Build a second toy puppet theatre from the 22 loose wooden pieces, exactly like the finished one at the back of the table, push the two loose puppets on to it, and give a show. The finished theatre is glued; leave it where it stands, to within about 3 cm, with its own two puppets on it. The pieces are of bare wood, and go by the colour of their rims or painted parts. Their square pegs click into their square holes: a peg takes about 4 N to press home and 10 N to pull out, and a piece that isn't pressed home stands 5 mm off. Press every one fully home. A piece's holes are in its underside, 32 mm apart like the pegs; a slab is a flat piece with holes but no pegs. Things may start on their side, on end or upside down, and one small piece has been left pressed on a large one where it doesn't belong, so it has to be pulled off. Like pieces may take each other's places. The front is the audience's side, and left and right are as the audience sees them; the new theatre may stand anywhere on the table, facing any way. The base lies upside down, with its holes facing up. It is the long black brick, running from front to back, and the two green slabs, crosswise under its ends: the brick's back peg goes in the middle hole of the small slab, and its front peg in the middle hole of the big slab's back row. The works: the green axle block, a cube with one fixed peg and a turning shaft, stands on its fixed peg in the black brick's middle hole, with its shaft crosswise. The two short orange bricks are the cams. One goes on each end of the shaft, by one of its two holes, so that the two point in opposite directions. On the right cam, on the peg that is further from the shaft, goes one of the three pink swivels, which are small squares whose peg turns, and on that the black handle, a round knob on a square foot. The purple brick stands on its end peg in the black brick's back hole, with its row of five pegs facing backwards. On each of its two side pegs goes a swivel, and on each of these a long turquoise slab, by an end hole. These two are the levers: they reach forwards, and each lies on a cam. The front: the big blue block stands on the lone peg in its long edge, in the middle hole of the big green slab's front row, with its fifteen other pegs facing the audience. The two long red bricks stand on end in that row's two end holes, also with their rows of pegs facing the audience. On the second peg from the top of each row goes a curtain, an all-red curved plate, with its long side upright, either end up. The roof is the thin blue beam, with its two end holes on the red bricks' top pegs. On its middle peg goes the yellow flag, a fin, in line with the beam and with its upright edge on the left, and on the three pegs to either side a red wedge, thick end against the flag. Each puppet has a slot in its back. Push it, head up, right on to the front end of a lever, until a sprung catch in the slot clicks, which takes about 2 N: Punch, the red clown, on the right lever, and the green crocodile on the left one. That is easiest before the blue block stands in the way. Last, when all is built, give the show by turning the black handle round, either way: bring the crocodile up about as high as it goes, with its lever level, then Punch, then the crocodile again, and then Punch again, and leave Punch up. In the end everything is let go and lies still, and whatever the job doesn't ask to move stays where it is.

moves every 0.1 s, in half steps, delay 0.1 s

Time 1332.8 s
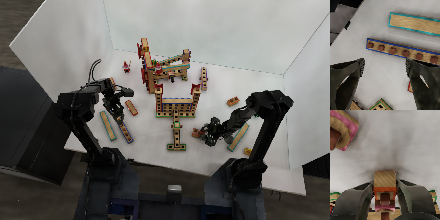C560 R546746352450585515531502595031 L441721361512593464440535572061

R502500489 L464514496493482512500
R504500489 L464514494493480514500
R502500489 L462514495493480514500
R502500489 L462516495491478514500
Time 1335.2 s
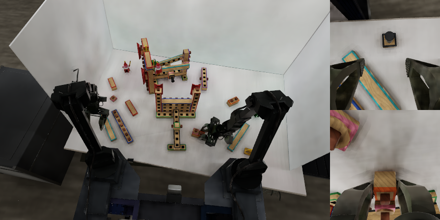C560 R546746352450585515531502595031 L410730354494586450402504518061

R502500489 L489514488497494505500
R504500489 L491514486497496503500
R502500489 L492514483
R502500489 L492514481
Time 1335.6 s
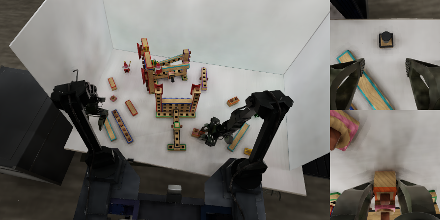C560 R546746352450585515531502595031 L409732354493586450401501516061

R503502487 L493514479494496501500
R503502485 L495514479494494501500
R502500489 L495514479497496503500
R504500489 L497514478496496501500
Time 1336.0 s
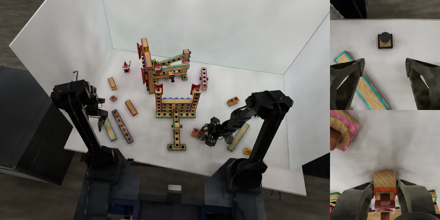C560 R546746352450585515531502595031 L408733353493586450401501515061

R502500489 L497514478494496501500
R501500487 L496516476494496501500
R503502487 L495514477494496501500
R502500489 L495514477494496501500
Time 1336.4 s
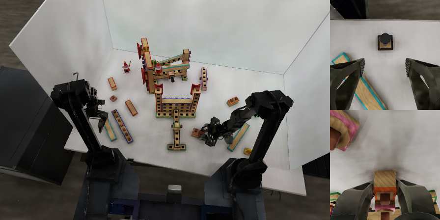C560 R546746352450585515531502595031 L408735352493586450401500515061

R503502487 L495510479
R504500489 L496508482
R504500489 L498506482
R503502487 L498504484
